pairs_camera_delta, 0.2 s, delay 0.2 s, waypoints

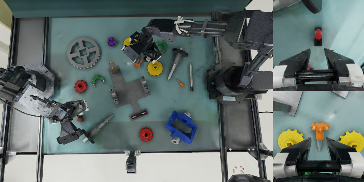R 23 -163 773, -18 32 93, -72 -68 10, 35. L -273 96 731, 2 18 98, -92 38 -5, 32. Camera 797, 2 -16 -99

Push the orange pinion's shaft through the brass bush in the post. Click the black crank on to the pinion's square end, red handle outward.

R: position x=+0 y=-2 z=-1 rotation rx=+0.2 ry=+0.0 rz=-0.2 grip=-1 | L: position x=+0 y=+8 z=+1 rotation rx=+1.0 ry=-1.5 rz=+2.2 grip=-1
